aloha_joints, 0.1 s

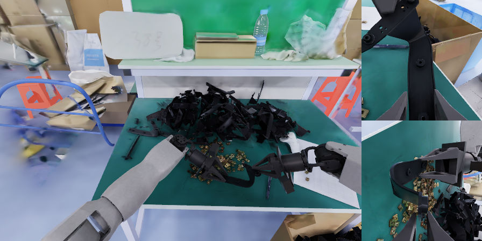R joints -52 -71 72 104 16 35 23, 549 -206 118, 24 79 -56, 32 48 82, 12. L joints 43 18 -52 -67 24 1 85, 557 -101 60, -48 -81 -33, -87 50 5, 30. Torso joints -415. Base. Camera 155 61 634, 79 0 -61, 0 -100 0
[0.754, 0.318, -0.909, -1.169, 0.410, 0.021, 1.490, 0.33, -0.916, -1.242, 1.249, 1.823, 0.274, 0.613, 0.402, 0.13, -0.415, 0.000, 0.000, 0.000]

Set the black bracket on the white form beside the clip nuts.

[0.754, 0.318, -0.908, -1.169, 0.410, 0.021, 1.490, 0.26, -0.915, -1.229, 1.252, 1.820, 0.278, 0.606, 0.403, 0.00, -0.415, 0.000, 0.000, 0.000]
